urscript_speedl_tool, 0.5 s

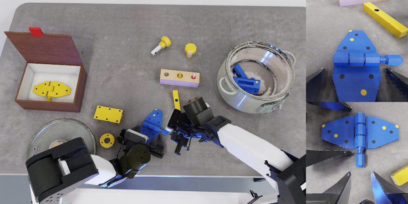R 76 832 264, -46 87 20, 39 0 92, 26. L -12 872 271, 34 50 79, 92 0 -39, 81. Camera 882, 1 91 41, 100 -1 0

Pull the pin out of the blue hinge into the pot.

speedl(in_tool([0.000, 0.000, 0.000, 0.00, 0.00, 0.00]), a=5) # right
rq_move(178) # right
speedl(in_tool([0.000, 0.000, 0.004, 0.01, 0.00, 0.01]), a=5) # left
rq_move(142) # left
